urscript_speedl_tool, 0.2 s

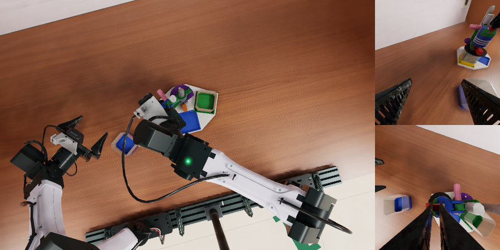R -89 716 63, -38 77 52, 78 -3 62, 12. L -291 780 26, 52 39 77, 84 -3 -55, 93. Camera 888, 0 100 4, 100 0 0

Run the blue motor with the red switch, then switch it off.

speedl(in_tool([-0.003, 0.009, 0.008, -0.09, 0.00, 0.04]), a=5) # right
rq_move(113) # right
speedl(in_tool([0.000, 0.000, 0.000, 0.00, 0.00, 0.00]), a=5) # left
rq_move(0) # left
